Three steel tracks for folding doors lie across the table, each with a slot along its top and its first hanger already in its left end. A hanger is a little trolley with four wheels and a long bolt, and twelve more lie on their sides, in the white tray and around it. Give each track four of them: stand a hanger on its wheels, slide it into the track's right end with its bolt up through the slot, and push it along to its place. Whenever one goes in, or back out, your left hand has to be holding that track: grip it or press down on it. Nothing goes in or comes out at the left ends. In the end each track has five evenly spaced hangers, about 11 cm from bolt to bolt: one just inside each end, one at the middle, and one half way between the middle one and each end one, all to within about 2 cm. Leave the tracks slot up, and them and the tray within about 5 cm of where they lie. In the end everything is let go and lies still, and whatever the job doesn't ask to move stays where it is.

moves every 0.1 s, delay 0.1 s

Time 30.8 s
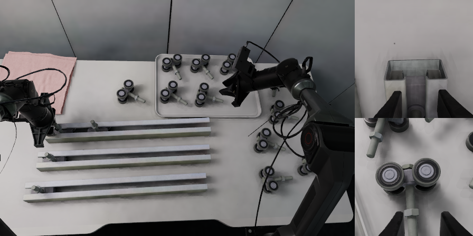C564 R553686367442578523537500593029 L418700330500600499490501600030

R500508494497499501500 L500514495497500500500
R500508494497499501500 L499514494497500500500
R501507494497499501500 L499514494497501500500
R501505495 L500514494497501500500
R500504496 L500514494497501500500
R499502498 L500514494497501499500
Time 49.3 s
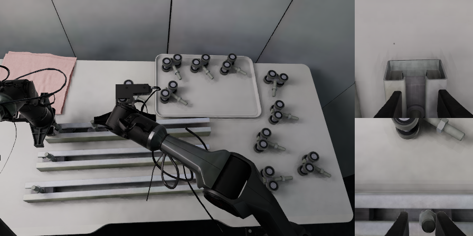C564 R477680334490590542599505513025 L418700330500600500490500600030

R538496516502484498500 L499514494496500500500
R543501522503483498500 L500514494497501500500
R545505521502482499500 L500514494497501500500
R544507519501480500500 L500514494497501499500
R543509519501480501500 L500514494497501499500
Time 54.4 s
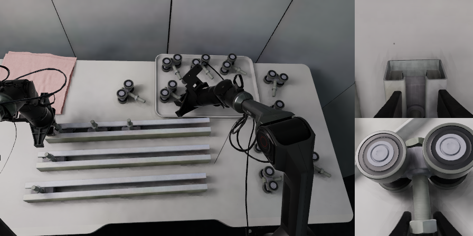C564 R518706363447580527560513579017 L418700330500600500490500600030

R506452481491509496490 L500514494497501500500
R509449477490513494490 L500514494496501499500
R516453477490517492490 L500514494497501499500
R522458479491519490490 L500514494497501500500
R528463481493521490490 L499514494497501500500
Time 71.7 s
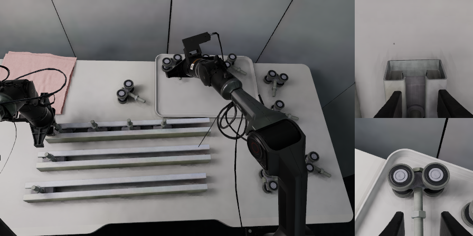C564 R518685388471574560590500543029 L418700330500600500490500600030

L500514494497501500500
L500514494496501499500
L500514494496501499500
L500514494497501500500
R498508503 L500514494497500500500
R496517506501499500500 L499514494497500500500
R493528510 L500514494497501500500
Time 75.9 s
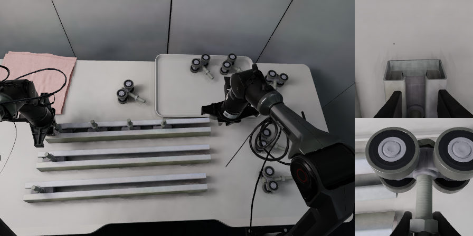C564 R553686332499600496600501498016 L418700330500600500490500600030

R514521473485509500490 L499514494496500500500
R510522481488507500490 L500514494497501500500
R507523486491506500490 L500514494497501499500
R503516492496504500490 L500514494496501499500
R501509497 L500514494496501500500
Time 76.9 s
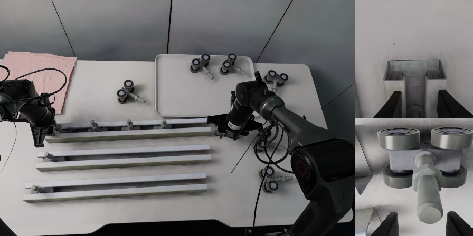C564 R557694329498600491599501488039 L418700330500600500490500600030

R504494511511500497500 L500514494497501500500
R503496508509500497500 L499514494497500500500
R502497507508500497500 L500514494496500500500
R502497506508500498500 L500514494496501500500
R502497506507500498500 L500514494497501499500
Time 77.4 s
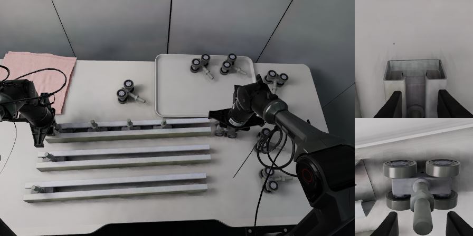C564 R558692334500600506599500488039 L418700330500600500490500600030

R501497504506500498500 L500514494497501499500
R501497503505500498500 L500514494496501500500
R501497503505500498500 L499514494496501500500
R501498501503499499500 L500514494497500500500
L500514494497501500500
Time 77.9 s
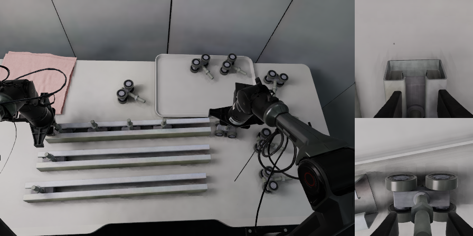C564 R558691337501599513599500488039 L418700330500600500490500600030

R501500497 L500514494496501499500
R500500497 L500514494496501499500
R500499496 L500514494497501500500
R500499497 L499514494497500500500
L499514494496500500500
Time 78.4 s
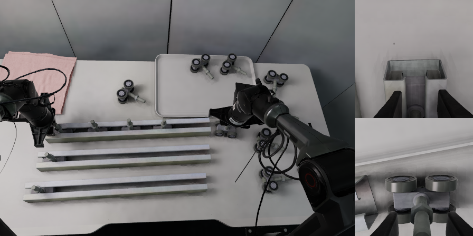C564 R558691337501599514599500488039 L418700330500600500490500600030

L500514494497501500500
L500514494497501499500
L500514494496501499500
R501507501500500499490 L500514494497501500500
R501513502500500499490 L499514494497501500500
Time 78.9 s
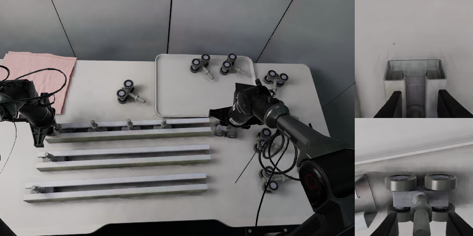C564 R559691336502599514599500489034 L418700330500600500490500600030

R500518503500500500495 L499514494496500500500
R500520503 L500514494496500500500
R500518502 L500514494497501499500
R500512501499501500470 L500514494497501499500
R500508501499501500470 L500514494496501500500
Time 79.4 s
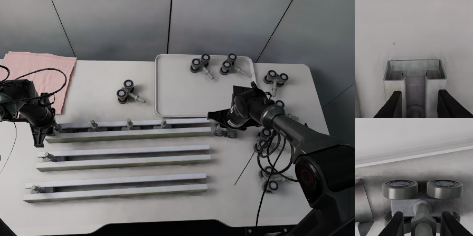C564 R558696337502599514599500490017 L418700330500600500490500600030

R500505500499501500483 L499514494496501500500
R500505500499500500483 L499514494497500500500
R500505500499500500483 L500514494497501500500
R499501500499502500490 L500514494496501500500
R498496501499504500490 L500514494496501499500
R496493501500508500490 L500514494497501499500
R494491501500511500490 L500514494497501500500
R495491502500508500490 L500514494496501500500
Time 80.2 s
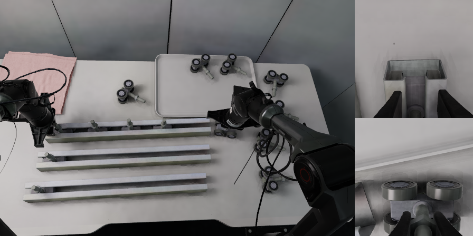C564 R558696337503599514598499482018 L418700330500600500490500600030

R496492503501504501490 L499514494496500500500
R498492504 L500514494497501500500
R499492505 L500514494497501500500
R499492505 L500514494497501499500
R499492505 L500514494496501499500
R499493505 L500514494496501500500
R499493504 L499514494497500500500
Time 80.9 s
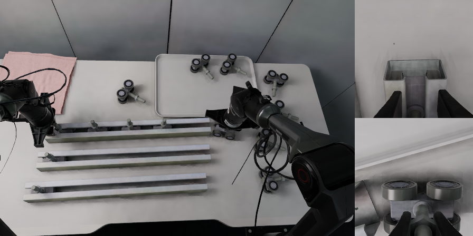C564 R557696337504599512598499479018 L418700330500600500490500600030

R499494503 L499514494497500500500
R500496501 L500514494496501500500
R500498501 L500514494496501499500
L500514494497501499500
L500514494497501500500
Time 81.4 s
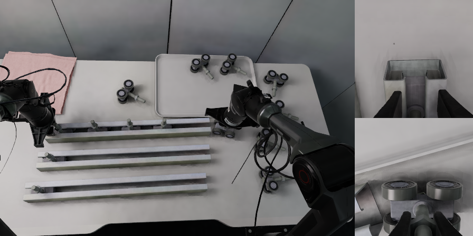C564 R556694337503599513598500479018 L418700330500600500490500600030

L499514494496501500500
R498501500500502500508 L499514494496500500500
R495502500500503501500 L500514494497501500500
R493503499500503502500 L500514494497501499500
R491504499500503502500 L500514494496501499500
R489504499 L500514494496501500500
R488504499 L499514494497501500500
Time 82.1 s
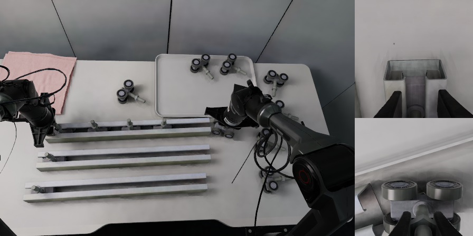C564 R555694337502599513597501476018 L418700330500600500490500600030

R489503499500492500500 L499514494497500500500
R490503500500484499500 L500514494496500500500
R491504501500480499500 L500514494496501499500
R492504502500481499500 L500514494497501499500
R491504501500484499500 L500514494497501500500
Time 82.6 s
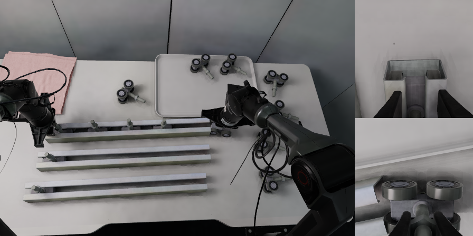C564 R553694338500599515600501493018 L418700330500600500490500600030

R489505501499487500500 L499514494496500500500
R489505500499491500500 L499514494496500500500
R489505500499493500500 L500514494497501499500
R488504501499494500500 L500514494497501499500
R486504501499494500500 L500514494496501500500
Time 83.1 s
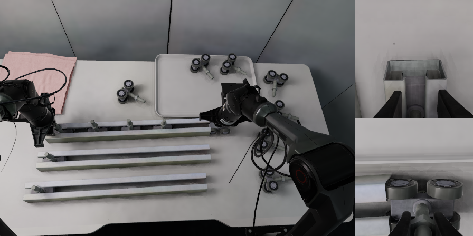C564 R551694338499599514600500506018 L418700330500600500490500600030

R488503500499496500500 L499514494496501500500
R487503501500496501500 L500514494497500500500
R486502501500496501500 L500514494497501500500
R486502502500496501500 L500514494497501500500
R485502501 L500514494496501499500
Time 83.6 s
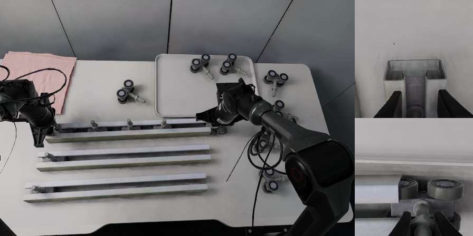C564 R548695339498599513600500510018 L418700330500600500490500600030

R486502501 L500514494496501499500
R488502500 L500514494497501500500
R488502500 L499514494497500500500
R488502499 L499514494496500500500
R489502499 L500514494496501500500
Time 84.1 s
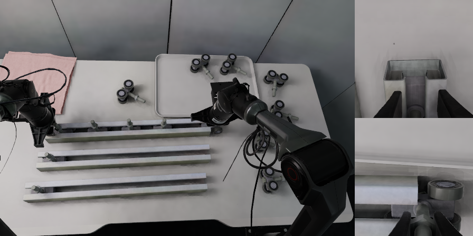C564 R544695339498599513599501512018 L418700330500600500490500600030

R489502500 L500514494497501499500
R488502500 L500514494497501499500
R489502500 L500514494496501500500
R488502499500501499500 L499514494496501500500
R488502499 L499514494497500500500
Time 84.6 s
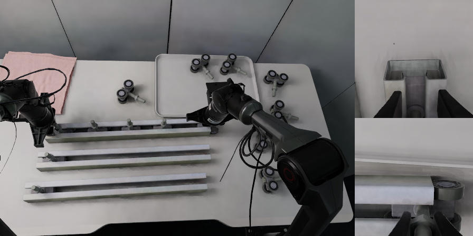C564 R540695338497599513599501512018 L418700330500600500490500600030

R490502500 L500514494497501500500
R494503500 L500514494496501499500
R497503500 L500514494496501499500
R497503500 L500514494497501500500
R497503500 L500514494497500500500
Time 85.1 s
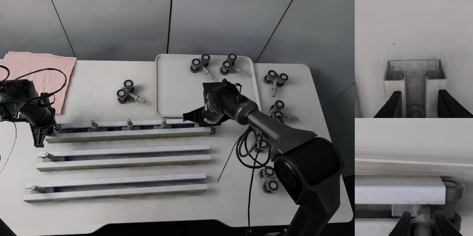C564 R539695338498599513599501511018 L418700330500600500490500600030

R498503500 L499514494496500500500
R498502501 L500514494496501500500
R499502501 L500514494497501499500
L500514494497501499500
L500514494496501500500
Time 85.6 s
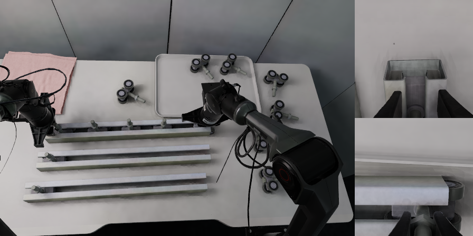C564 R538695338499599513599500511018 L418700330500600500490500600030

L499514494496501500500
L499514494497500500500
R494499500500500500514 L500514494497501500500
R489499500 L500514494497501500500
R484498498500500499496 L500514494496501499500
R484499493498500498491 L500514494496501499500
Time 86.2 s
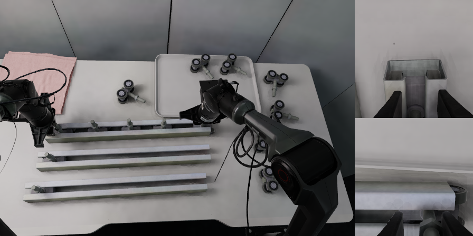C564 R535693340498599516599501511026 L418700330500600500490500600030

R489490488497501498500 L500514494497501500500
R496482485496501498500 L500514494497500500500
R506476484495504499508 L500514494496500500500
R512471485495506500508 L500514494496501500500
R522481490494513502500 L499499494497501500500
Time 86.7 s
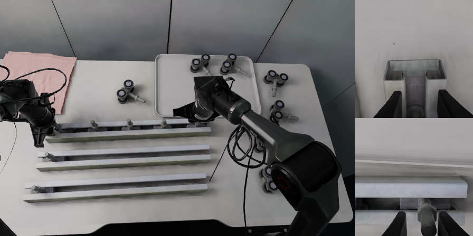C564 R531684338498599517600500510029 L418700330500600500490500600030

R531492495492520503500 L497485495498500500500
R533501498491522503500 L497472494
R530504498492520503500 L495459496500501500500
R526503497492518504500 L494449500
R517504495494513503500 L495460502503501500500
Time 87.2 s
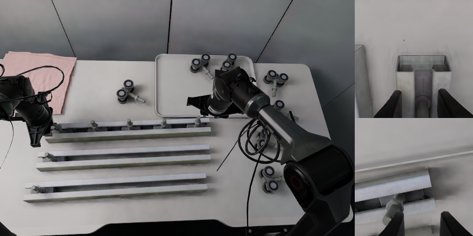C564 R542680340497599512599505484029 L417692328500600498489502599030

R521503495493515503500 L496463494
R527503496492519504500 L496463486
R534503496491524505500 L497472474
R535502496491526506500 L498485464500501500500
R534502496492525507500 L499496457498502500500
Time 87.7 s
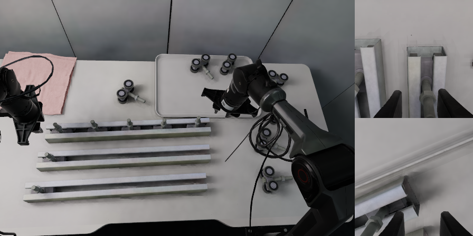C564 R552680342494600508591508458029 L416681321500600499489501599030

R532503497492525509500 L499500456
R532504498493525510500 L499499464500502500500
R531504498494525511500 L499498471
R531504498494524511500 L498497484
R531504498495524511500 L498495494
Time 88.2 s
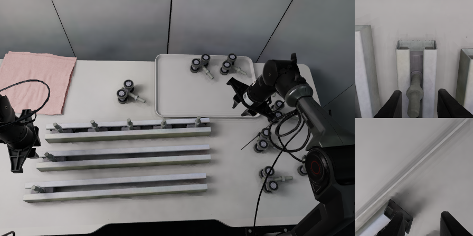C564 R566680344485599507569516430029 L417683305500600495490505599030

R531505497495524512500 L498494500
R531505497495524512500 L499494502
R531505497495524512500 L499495502
R531505497496524512500 L499495502
R529508498495524512500 L499496501
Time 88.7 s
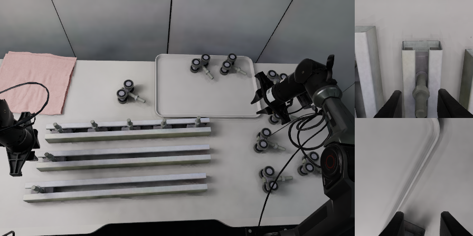C564 R580679347474596512540522411029 L417682305500600496491504599030

R527511500494524512500 L499497501
R525514501493524513500 L499498501
R525515502493524513500
R525515502493524514500
R526514501493524514500
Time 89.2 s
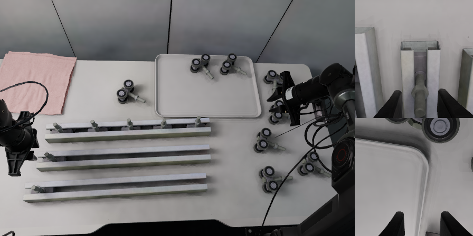C564 R592681350467593518505521402029 L416682305500600497491503600030

R525514501493523514500
R523513499493520513500
R516511497494516511500
R511510496495513510500
R508509495495511509500
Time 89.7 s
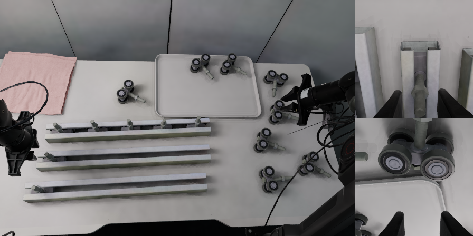C564 R603684352462589524476516404029 L416682305500600497491503600030

R507509496495509509500
R506509495496508508500
R505509495496507508500
R503508494496506507500
R503508495496506507500
